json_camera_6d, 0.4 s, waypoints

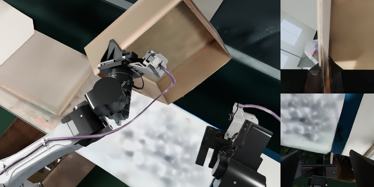R 215 175 718, 17 -7 98, 95 29 -15, 87. L -65 -126 677, 9 -93 34, 58 33 75, 6. Camera 1050, 0 -42 -91
{"right": {"position": [0.215, 0.175, 0.718], "rotation": [0.275, -0.955, -0.115, 0.946, 0.290, -0.146], "gripper": 0.087}, "left": {"position": [-0.065, -0.126, 0.677], "rotation": [0.811, -0.129, -0.571, 0.578, 0.331, 0.746], "gripper": 0.006}}

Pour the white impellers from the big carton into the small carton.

{"right": {"position": [0.215, 0.175, 0.718], "rotation": [0.275, -0.954, -0.116, 0.946, 0.290, -0.146], "gripper": 0.087}, "left": {"position": [-0.082, -0.069, 0.684], "rotation": [0.671, -0.353, -0.652, 0.740, 0.376, 0.558], "gripper": 0.000}}
